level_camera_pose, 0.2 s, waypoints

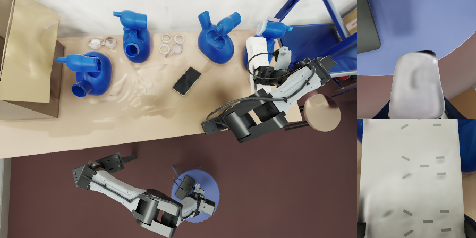R 405 547 313, -11 78 61, 99 10 6, 72. L 152 909 -344, 5 86 -51, 82 -32 -47, 33. Camera 728, 9 98 19, 100 -9 0
R601637328489578561599510506072 L538727164505586449582468453033

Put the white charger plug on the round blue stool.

R622635329505568573600502492032 L542739156507584446587468462000
